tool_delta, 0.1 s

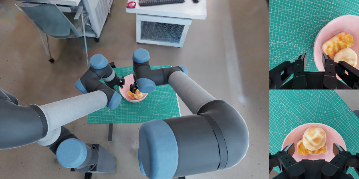R 20 823 466, 0 100 -1, -71 0 -70, 85. L -118 841 474, 21 98 6, 94 -22 25, 36. Camera 973, -1 88 48, 100 2 0

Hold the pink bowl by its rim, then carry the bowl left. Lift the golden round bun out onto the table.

R499500491500500500501 L500500500500500500500
